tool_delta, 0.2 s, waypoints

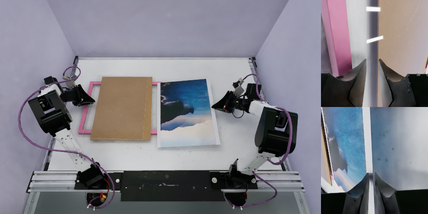R 285 864 516, -63 55 54, 66 75 0, 7. L -375 895 567, 62 61 49, 71 -71 0, 17. Camera 934, 0 86 51, 100 0 0

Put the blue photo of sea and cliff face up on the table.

R499537487495492499493 L500511499495500495497
